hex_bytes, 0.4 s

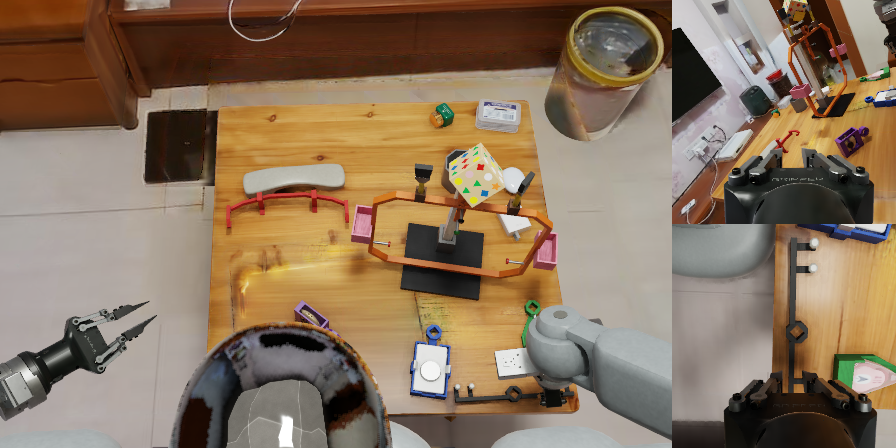R 362 1278 294, 17 99 1, -6 0 100, 23. L -292 1075 372, 73 30 61, 44 47 -76, 23. Camera 1318, 0 90 44, 100 0 0

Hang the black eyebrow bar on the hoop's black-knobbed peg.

7FD7FE87F800800800C3E800800800800800800C37
